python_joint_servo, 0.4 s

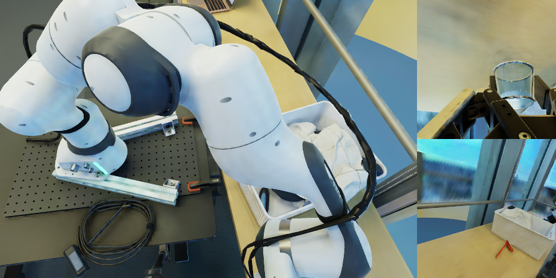R joints -19 48 -22 -99 78 131 -122, 588 -355 56, 49 29 -82, -48 88 3, 46. Camera 304 -404 788, 4 52 -85, 100 -8 0
arm.servo_j([-0.336, 0.833, -0.390, -1.725, 1.359, 2.287, -2.136])
arm.gripper.move(0.046)

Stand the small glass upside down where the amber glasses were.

arm.servo_j([-0.396, 0.932, -0.346, -1.608, 1.411, 2.253, -2.206])
arm.gripper.move(0.005)
